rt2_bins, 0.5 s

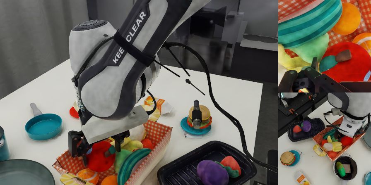R 587 -41 61, 0 0 -100, 58 82 0, 88. Camera 298 379 556, 35 -78 -52, -91 -40 0

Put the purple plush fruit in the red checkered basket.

0 96 118 177 127 129 152 0
